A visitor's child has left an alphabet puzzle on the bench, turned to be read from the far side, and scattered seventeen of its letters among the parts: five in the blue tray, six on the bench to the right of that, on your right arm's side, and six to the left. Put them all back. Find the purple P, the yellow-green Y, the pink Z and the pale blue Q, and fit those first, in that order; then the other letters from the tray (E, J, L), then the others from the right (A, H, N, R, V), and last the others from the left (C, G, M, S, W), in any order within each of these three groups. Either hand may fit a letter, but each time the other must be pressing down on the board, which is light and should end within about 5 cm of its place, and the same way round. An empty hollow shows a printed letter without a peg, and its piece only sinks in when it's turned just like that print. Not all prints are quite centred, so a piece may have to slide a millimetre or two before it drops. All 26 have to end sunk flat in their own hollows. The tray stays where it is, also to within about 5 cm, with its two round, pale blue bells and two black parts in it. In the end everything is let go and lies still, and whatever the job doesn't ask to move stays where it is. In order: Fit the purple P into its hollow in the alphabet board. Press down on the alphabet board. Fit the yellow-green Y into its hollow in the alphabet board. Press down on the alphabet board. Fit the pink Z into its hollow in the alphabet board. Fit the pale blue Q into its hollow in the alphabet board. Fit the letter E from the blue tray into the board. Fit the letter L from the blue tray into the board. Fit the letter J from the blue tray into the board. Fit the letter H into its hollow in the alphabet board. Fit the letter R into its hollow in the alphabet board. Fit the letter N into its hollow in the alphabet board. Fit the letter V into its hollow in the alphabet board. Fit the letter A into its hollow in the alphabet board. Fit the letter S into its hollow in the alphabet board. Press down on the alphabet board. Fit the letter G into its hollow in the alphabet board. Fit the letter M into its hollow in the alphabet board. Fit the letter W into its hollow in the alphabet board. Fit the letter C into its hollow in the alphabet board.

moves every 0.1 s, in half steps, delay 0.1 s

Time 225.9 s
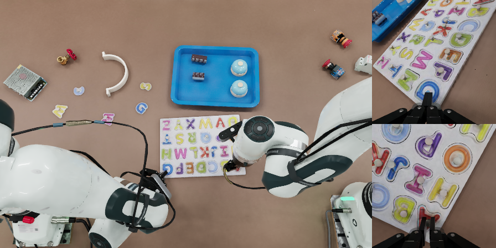C569 R540757313500600500586500550009e603596296 L475755307537569562556536425000e418598277

R496504500 L488528496498500506500
R496504500 L488528496498500506500
R498504500 L488528496498500506500
R498504500 L488528496498500506500
R498504500 L488528496498500506500
